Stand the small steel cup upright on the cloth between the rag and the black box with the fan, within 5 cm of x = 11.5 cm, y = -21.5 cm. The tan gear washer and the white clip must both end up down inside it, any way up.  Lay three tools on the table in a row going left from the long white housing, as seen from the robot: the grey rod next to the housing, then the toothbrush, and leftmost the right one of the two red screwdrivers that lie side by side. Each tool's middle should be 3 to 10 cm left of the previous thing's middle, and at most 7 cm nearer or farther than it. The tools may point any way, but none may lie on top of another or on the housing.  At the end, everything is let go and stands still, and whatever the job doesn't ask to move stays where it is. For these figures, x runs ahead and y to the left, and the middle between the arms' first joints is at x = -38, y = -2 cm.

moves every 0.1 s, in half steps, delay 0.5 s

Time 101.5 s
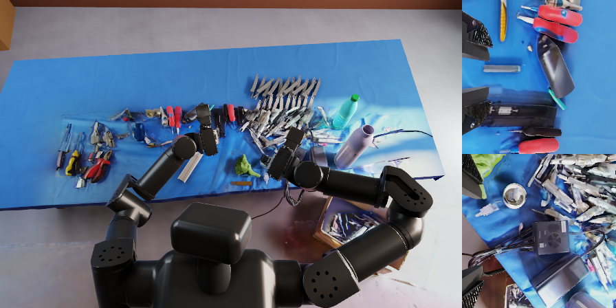C564 R547764364520593532586499449083e609687302 L472781412486582556597501524035e421736318

L485532529500496500500
L478538534499494501500
L485536532500494500500
L490528523
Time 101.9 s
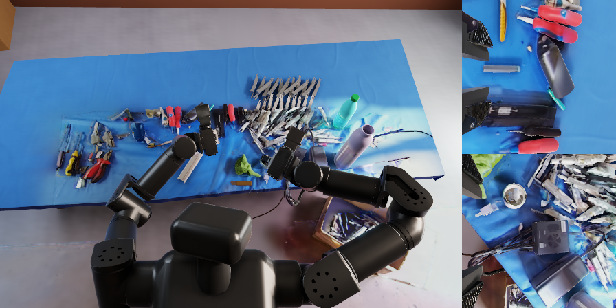C564 R547764363520593532586499449083e609687302 L472781412486582556597501524035e421736319

L495522512
L500518506e498490509
L500518506e498490509
L496520504
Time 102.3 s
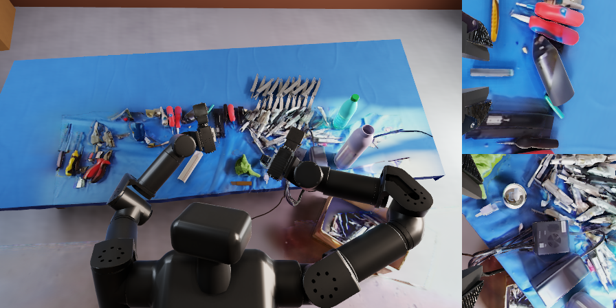C564 R547764363520593532586499449083e609687302 L468788418484582555596500527035e422735320

L496520502
L500512500500498500466
L501506499500498500466
L504504498500500500475
